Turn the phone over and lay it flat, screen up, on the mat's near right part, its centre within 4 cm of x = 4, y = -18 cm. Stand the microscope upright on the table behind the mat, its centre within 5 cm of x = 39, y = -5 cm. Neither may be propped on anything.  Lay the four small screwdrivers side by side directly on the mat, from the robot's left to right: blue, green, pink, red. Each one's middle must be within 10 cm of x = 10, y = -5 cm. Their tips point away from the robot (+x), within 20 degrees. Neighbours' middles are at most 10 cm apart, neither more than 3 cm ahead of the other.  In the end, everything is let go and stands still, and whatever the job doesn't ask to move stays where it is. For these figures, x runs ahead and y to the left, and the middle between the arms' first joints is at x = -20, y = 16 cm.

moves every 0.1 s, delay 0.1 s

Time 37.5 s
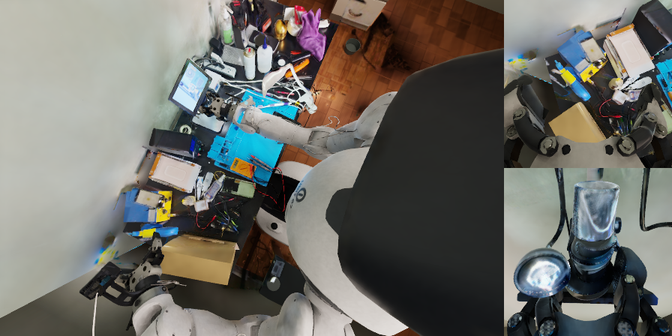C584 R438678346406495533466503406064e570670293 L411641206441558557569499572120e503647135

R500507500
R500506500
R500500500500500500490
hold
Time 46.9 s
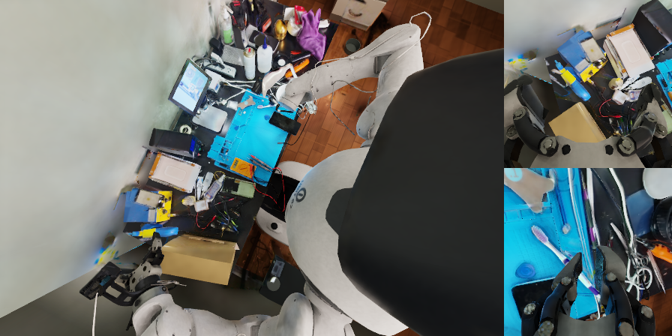C584 R525713370478583551545462581017e608622350 L411641206441558557569499572120e503647135

R506503504503496494500e501506498
R505503504502497495500e502505497
R507505504500496495500
R508505505500496495500
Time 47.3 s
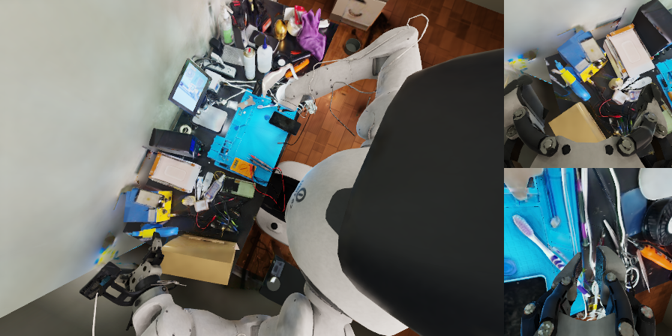C584 R528714372482583553536455582017e607623350 L411641206441558557569499572120e503647135

R508503506501497495500
R506503505501497495500
R504502505501497496500
R504502504501498497500
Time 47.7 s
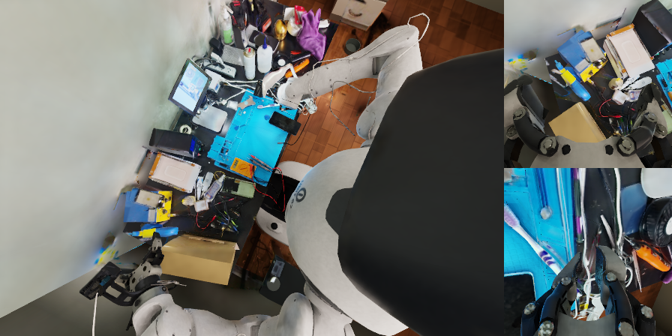C584 R531716374485584553529452583017e607622350 L411641206441558557569499572120e503647135

R503501502
R502501501500499498500
R503502502500498498500
R503502503
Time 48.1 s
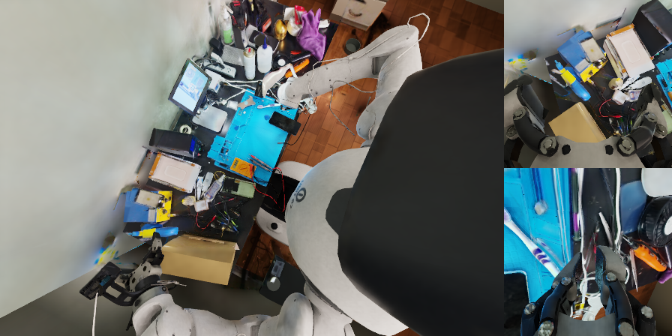C584 R532717375487584553525451583016e607622350 L411641206441558557569499572120e503647135

R503502503500498498500
R503502502500498498500
R503502503500499498500
R502501503500499498500
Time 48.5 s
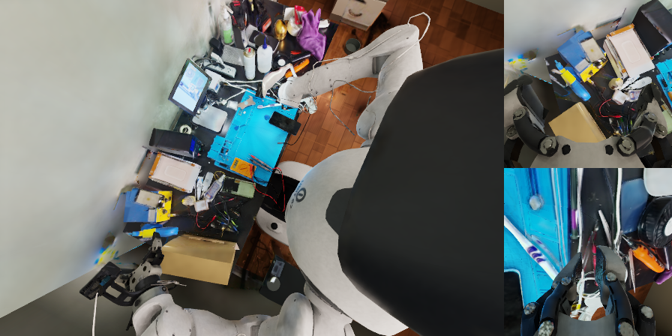C584 R534718376488584553522450584016e607622350 L411641206441558557569499572120e503647135

R503501503500499498500
R502501502500498498500
R503502502
R503502503500499498500
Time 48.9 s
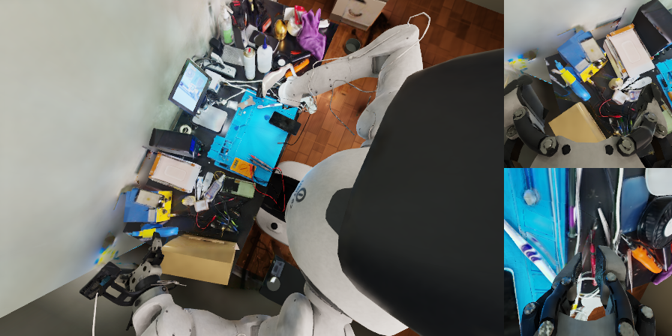C584 R535718376489584553519450584016e607622350 L411641206441558557569499572120e503647135

R503502503500498498500
R502501502
hold
hold
